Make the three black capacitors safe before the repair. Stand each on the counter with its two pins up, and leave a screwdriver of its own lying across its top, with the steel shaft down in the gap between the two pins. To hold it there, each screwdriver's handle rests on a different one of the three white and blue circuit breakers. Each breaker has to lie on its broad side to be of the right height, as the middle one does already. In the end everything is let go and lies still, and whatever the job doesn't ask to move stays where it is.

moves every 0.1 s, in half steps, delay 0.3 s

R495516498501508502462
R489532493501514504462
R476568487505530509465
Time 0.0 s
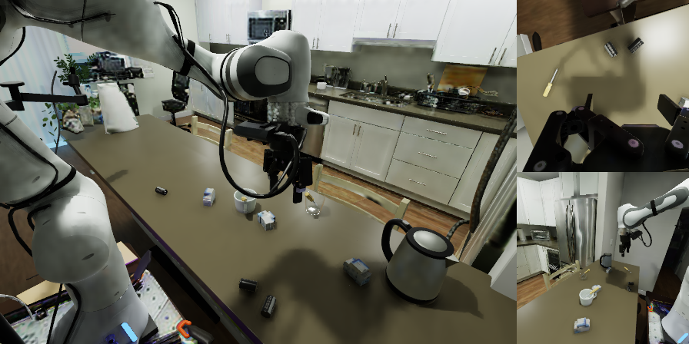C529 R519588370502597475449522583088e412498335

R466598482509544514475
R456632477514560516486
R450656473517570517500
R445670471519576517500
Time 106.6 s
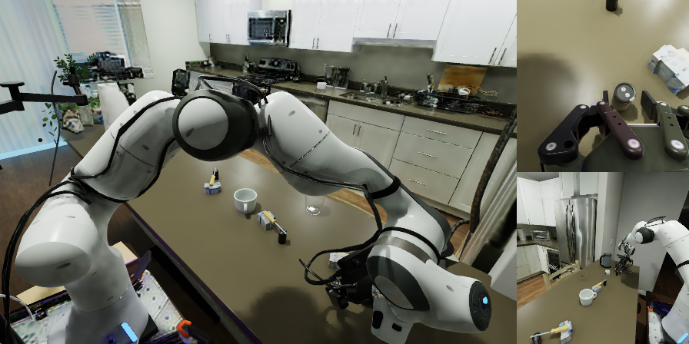C529 R557649358465572560586500550050e485537352

R565480384463422467500
R566502386463416462500
R569516382466412457500
R571520382469412454500
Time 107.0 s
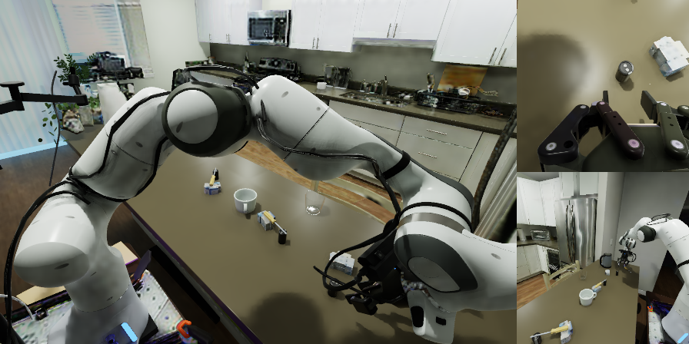C529 R563638344464583543575499566050e484535350

R571516377472412451500
R564518380479416452500
R552516384485418452500
R528526418492436465500e486476479
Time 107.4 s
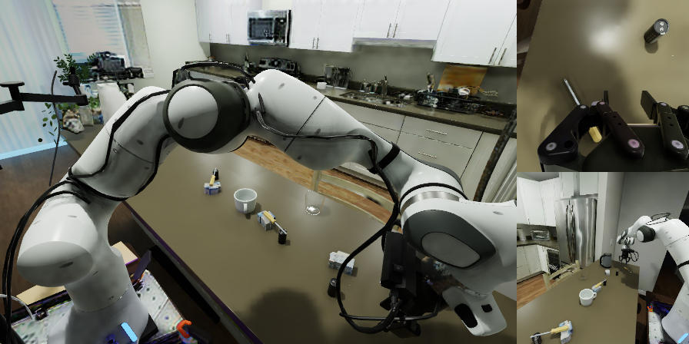C529 R575638328475596514543498590050e484534352

R510536445496450476500e491482480
R496530476500468487500
R495520493502478495500
R496508499502486499500
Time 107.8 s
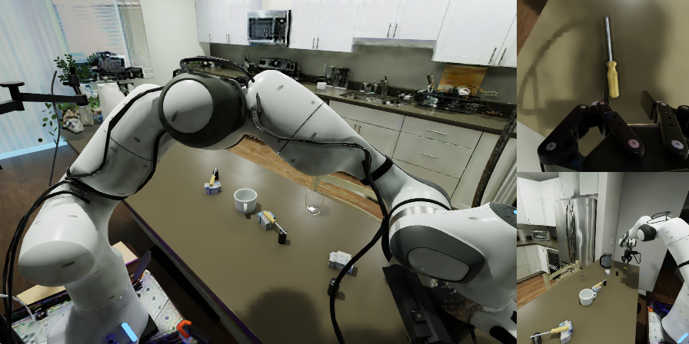C529 R584642311498600499508501600050e482532352

R498502501502488499500
R497500499503490501500
R496500495503492501500
R496502495503494501500
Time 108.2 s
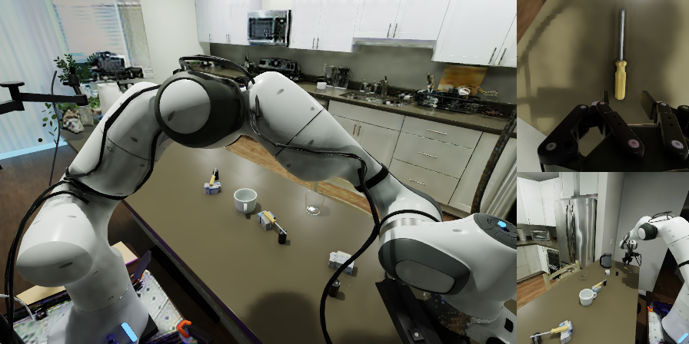C529 R584644311500600499502501600050e482531351

R496502495
R497502497
hold
hold
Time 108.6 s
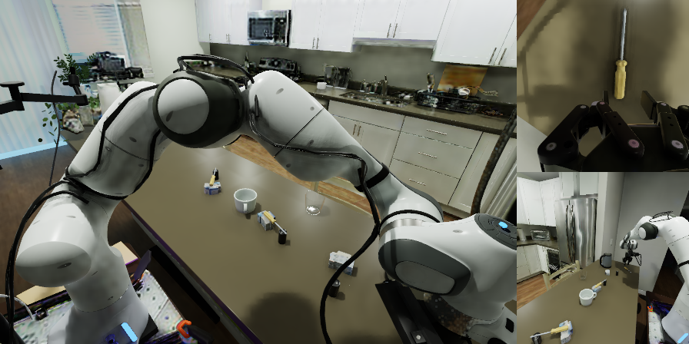C529 R584644311500600500499500600050e482531351

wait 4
R498506501
R496514501
R496534501
R496550501
R500562500
R507570495
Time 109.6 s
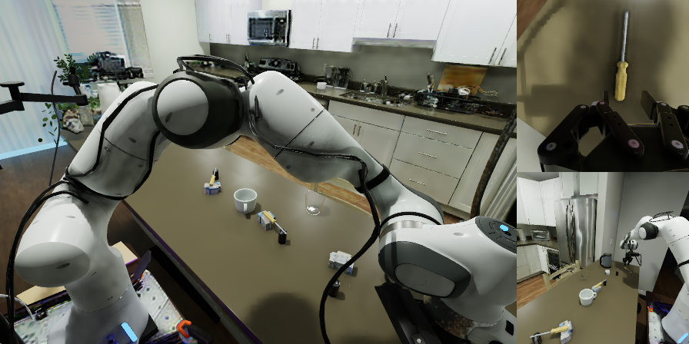C529 R583645311500600501498499600050e482531350

R513564493
R516556492
R518540491
R518526491
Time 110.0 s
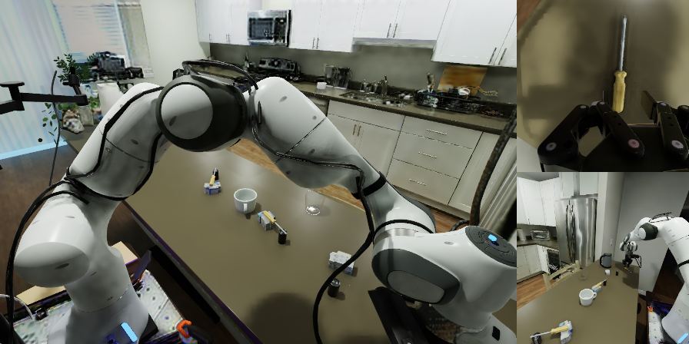C529 R581651312498600501498499600050e483532350

R519518493
R519514493
R520514495
R520514495
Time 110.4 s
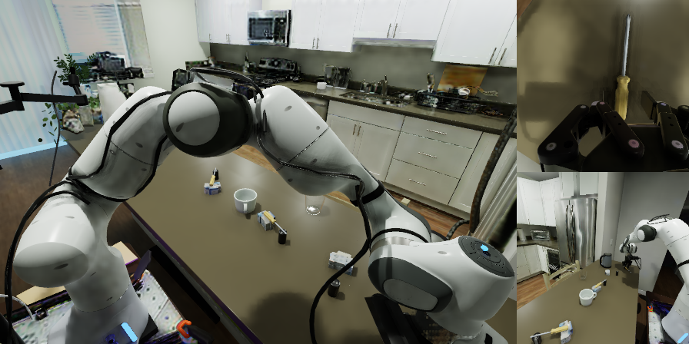C529 R580655311498600500498500600050e484534350

R517514494
R513512493
R511508494
R508502497
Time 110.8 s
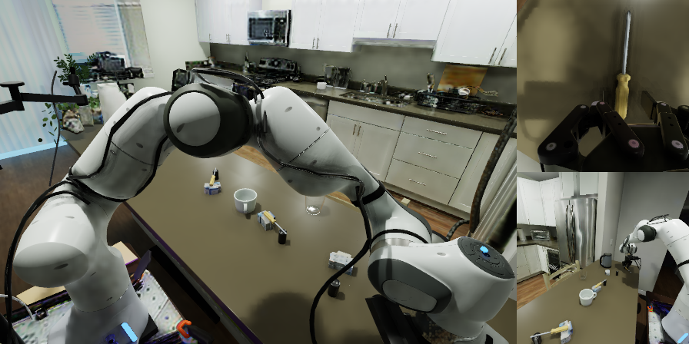C529 R581656311499600501499499600050e485535350

R506498498
R502496499
R498496501
R496498499
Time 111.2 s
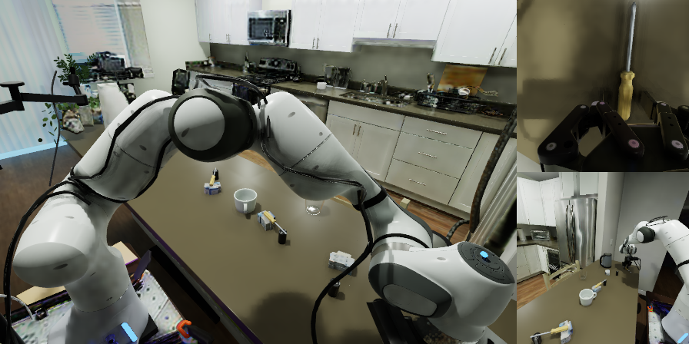C529 R583657311500600500499500600050e485537350

R496498499
R496498499
R496498499
R496498499
R496498501
R496498501
R494498502500500500460
R494498502500500500460
R494498502500500500460
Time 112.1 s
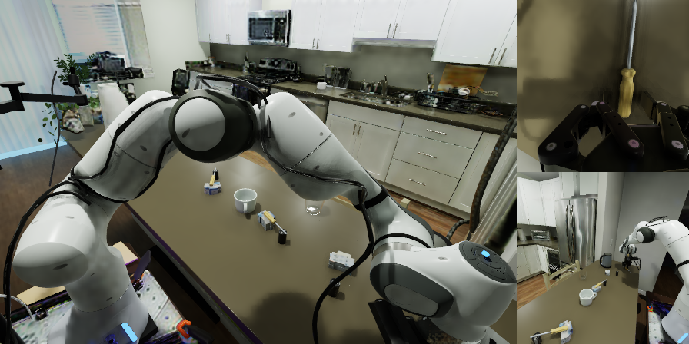C529 R583657310500600500498500600050e486537350

R494496502500500500464
R495498504501500502474
R494498506501500502483
R496482506501500502483
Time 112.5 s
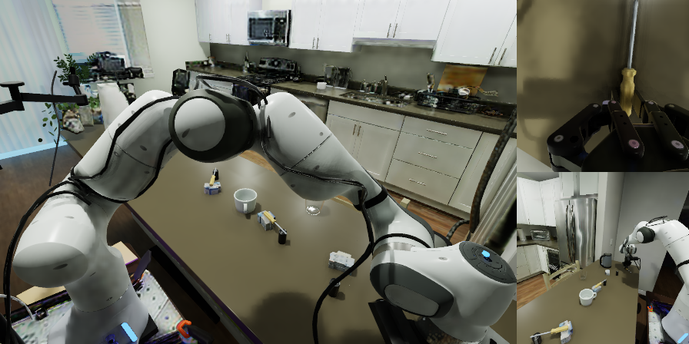C529 R583657310500600500499500600018e486537350

R496466506501500502483
R490440527500490500490
R485418548500480500490
R472418595498458501490
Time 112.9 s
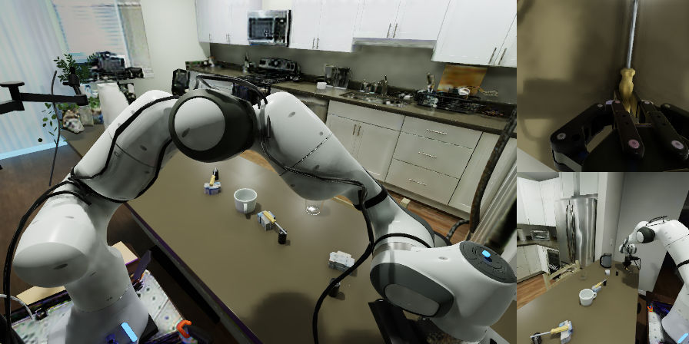C529 R583656311500600500498500600018e485536351

R458428634499442503490
R447444661499430503490
R440454672499424503490
R440460672499422503490
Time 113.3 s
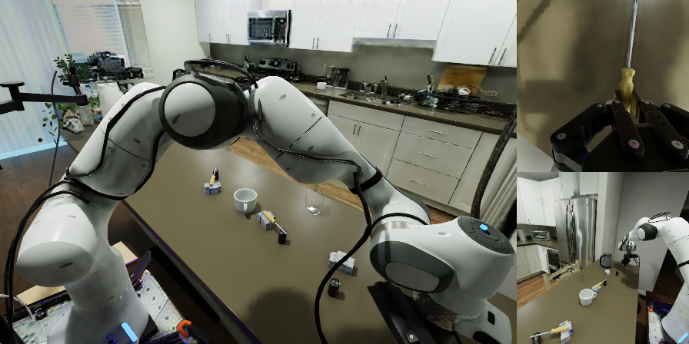C529 R583648318500600500487500599018e481531353

R445458668498420501490
R451458662499422498490
R455456660499424496490
R459472648499430496490
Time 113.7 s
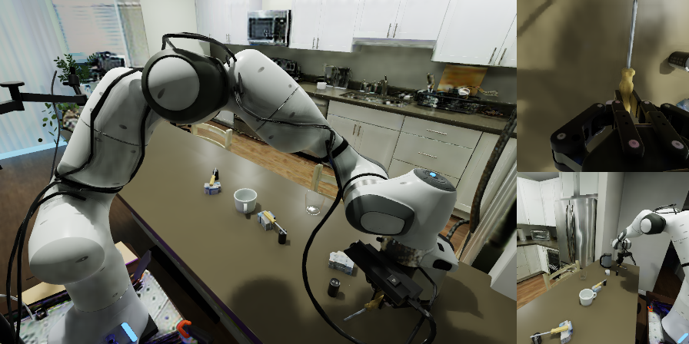C529 R575642349497600500447499585018e471522361

R463490636499434496490
R478518586498452494490
R492540539498466494490
R505536502498482494490e513506493
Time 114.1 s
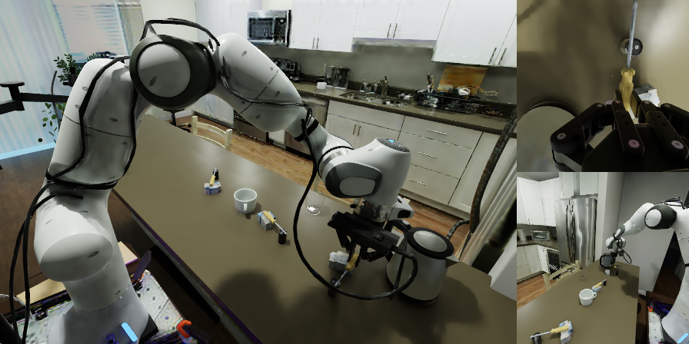C529 R567638374496600499420497560018e465518365

R514524486498490494490
R521512486497496492490
R522504490497496492490
R521502495497498492490
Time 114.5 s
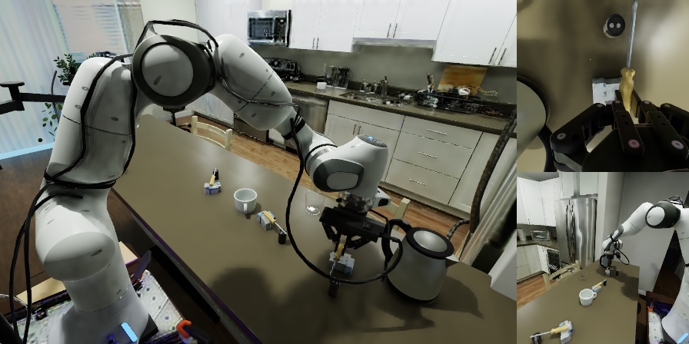C529 R564642380496600499413497550018e464518366

R518502498498498494490
R516502498
R512502498
R508500499
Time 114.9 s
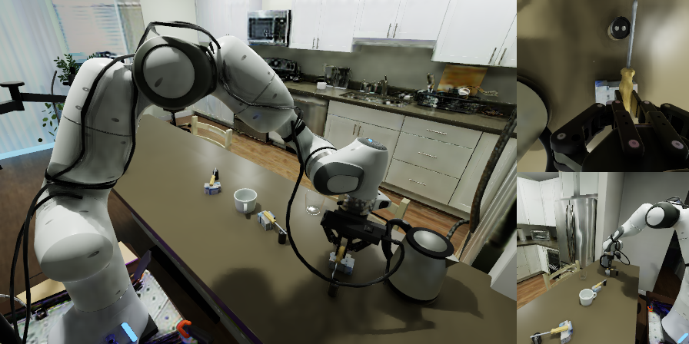C529 R565643379497600498413498549018e464518365

R506500500
R504500501
R503500503
R503500503
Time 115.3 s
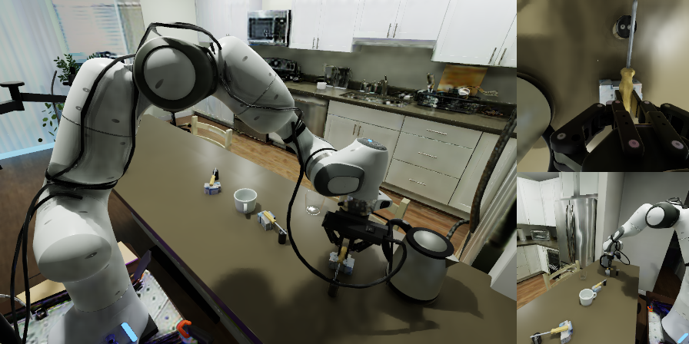C529 R566643379499600498412500548018e465518365

hold
hold
hold
hold
hold
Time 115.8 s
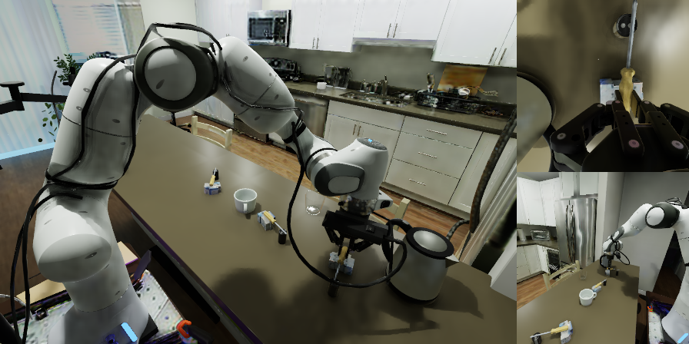C529 R566643379499600498413500549018e465519365

hold
R499498498
R501498496
R501502496
R499506496
R499510496
R499512496
R501510496
R501506497
R504502499
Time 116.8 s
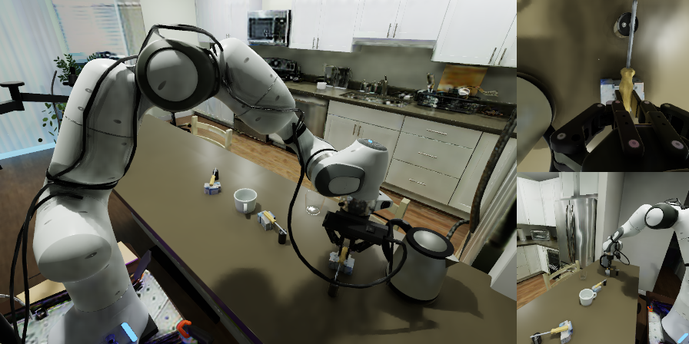C529 R566644379499600498413500549018e465519365

hold
hold
hold
hold
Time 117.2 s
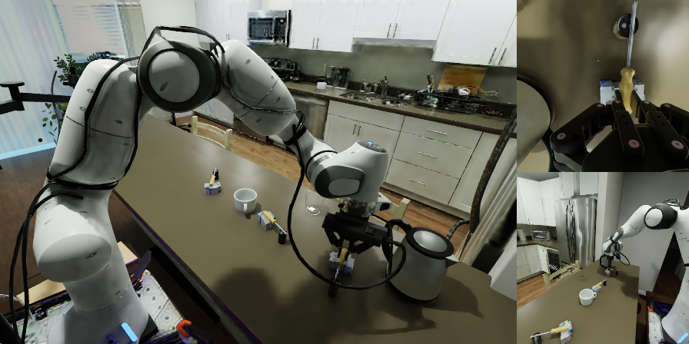C529 R566644379498600497413500549018e466519365

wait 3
R501504502
R501508502
R501510502
R501512504
R499512504
R499510504
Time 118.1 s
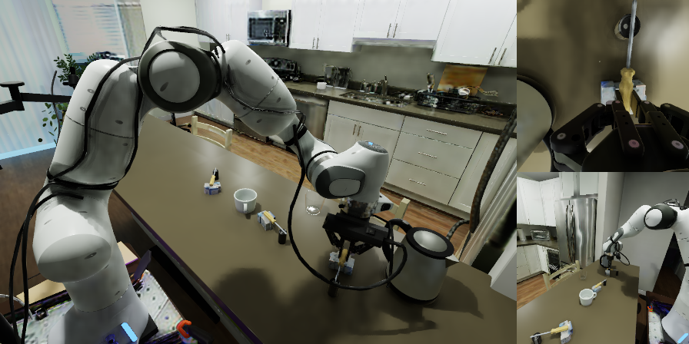C529 R567645378498600497413500549018e466520365

R499510504504500499490
R501510504
R499508504
R499504503
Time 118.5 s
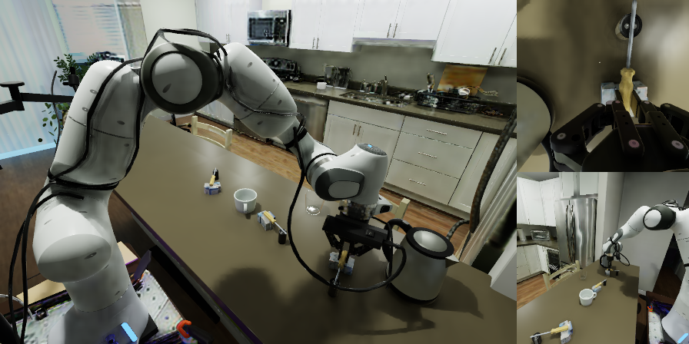C529 R567647378498600497413500549018e467520366

R497502503
R498500505
R498500505
hold
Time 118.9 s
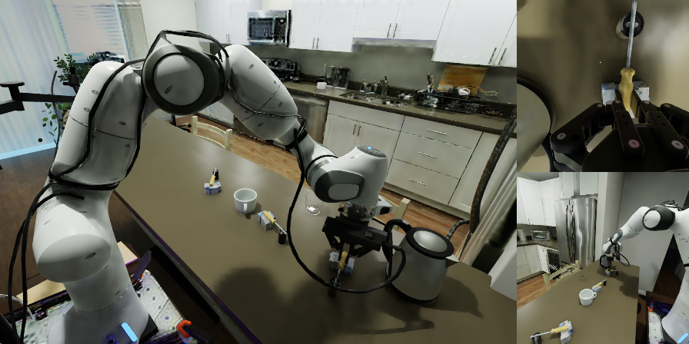C529 R567647378499600497413500550018e467521366

hold
hold
hold
hold
hold
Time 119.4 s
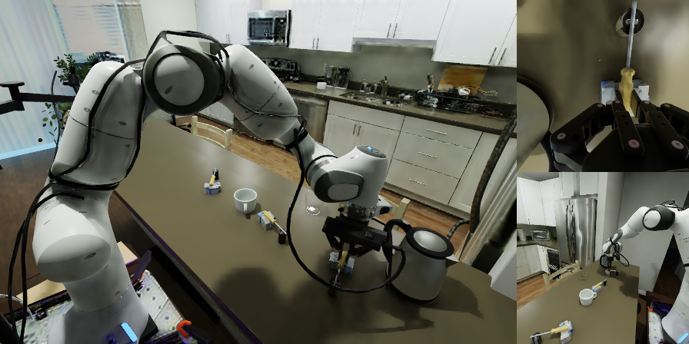C529 R567647379499600498413500549018e467521366

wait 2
R497498499500500500533
R497498499500500500533
R497498499500500500532
R497496499500500500523
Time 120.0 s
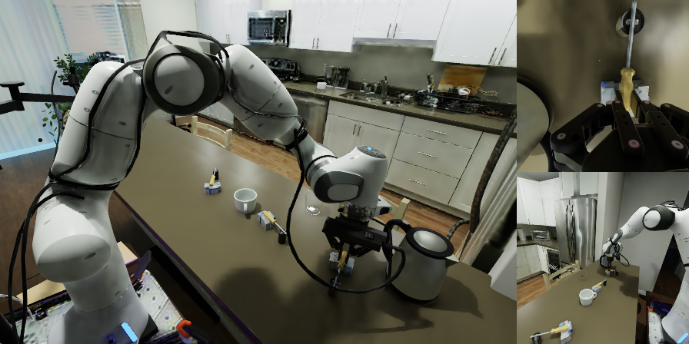C529 R567648379499600498413500549018e467521366

R497480499500500500513
R497464499
R497428499
R495396498
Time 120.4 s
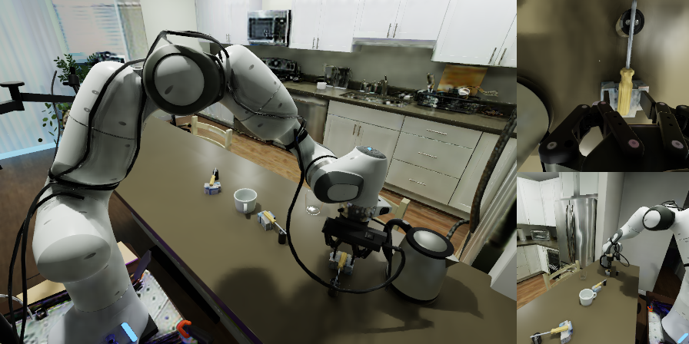C529 R567648379499600498413500549049e467520366

R492364494
R490342491499500503500
R490358491
R488384491495504504500
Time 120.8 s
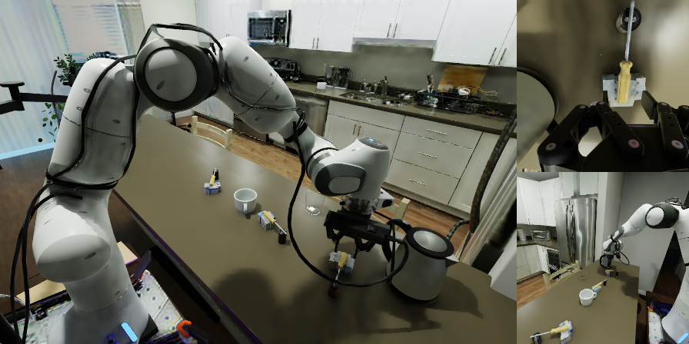C529 R568640380501600500412500548051e464518364

R488430491493504505500
R491468493491504505500
R495492493491504503500
R497500492489506504500
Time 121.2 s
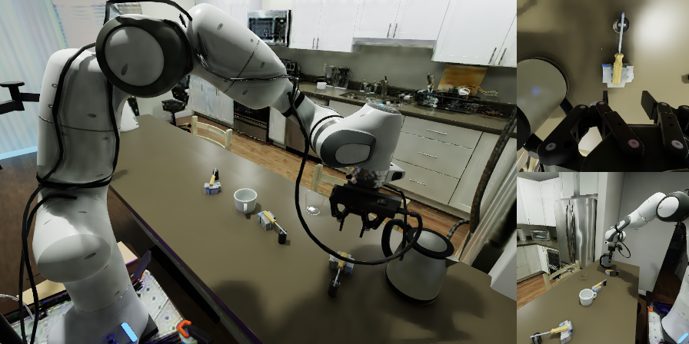C529 R568620380501600503412500547051e457511359

R497500492489506504500
R497500492491506503500
R500500494492504503500
R505500496494502502500
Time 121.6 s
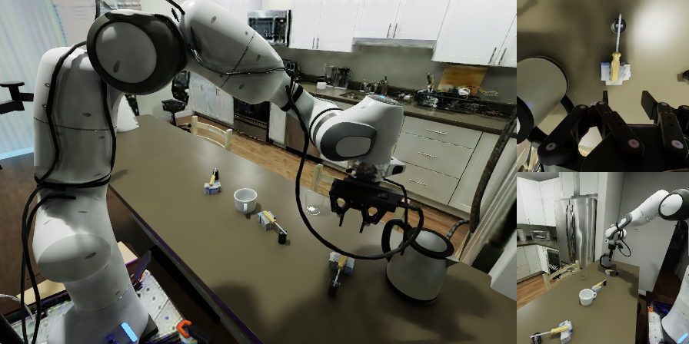C529 R567617380501600502412500547051e456510358

R507500495
R508500497
R506502500
hold
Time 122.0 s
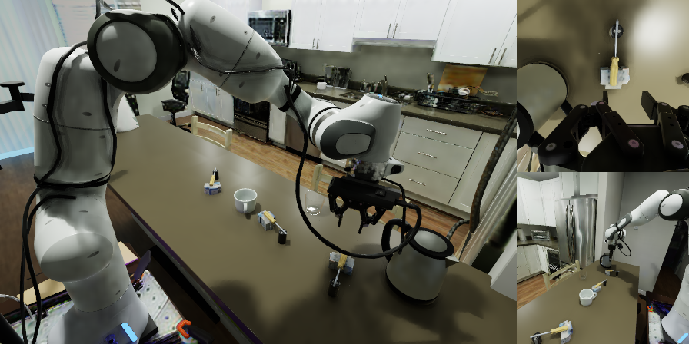C529 R566617379500600500413500549051e456510359

hold
hold
hold
hold
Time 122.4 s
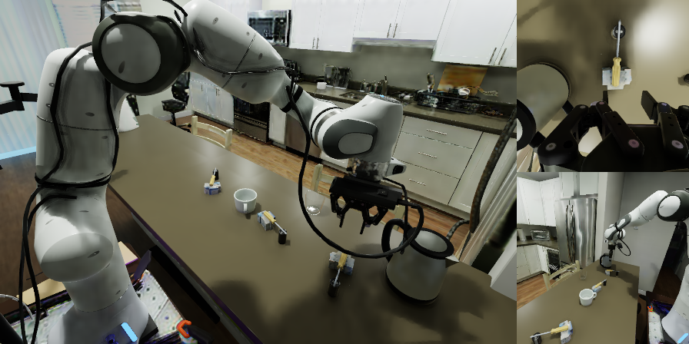C529 R567618379500600499413500549051e456511359

hold
hold
hold
hold
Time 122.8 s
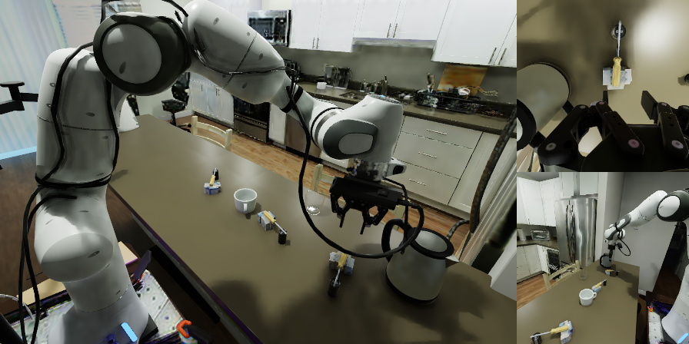C529 R567618379500600498413500549051e457511360

hold
hold
hold
hold
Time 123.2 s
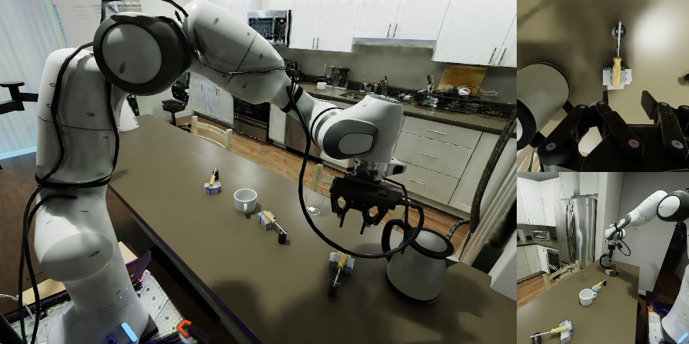C529 R567618379500600498413500549051e457511360

hold
hold
hold
hold
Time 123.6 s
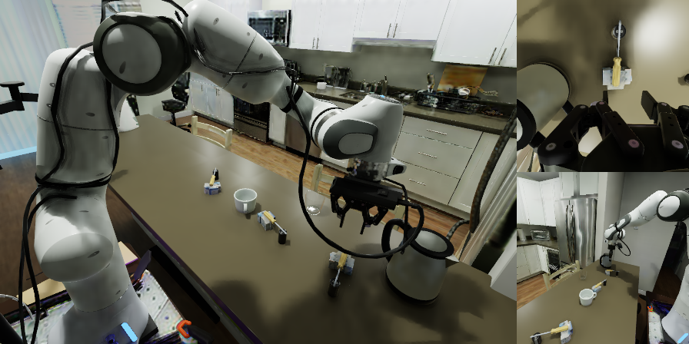C529 R567618379500600498413500549051e457511360

done
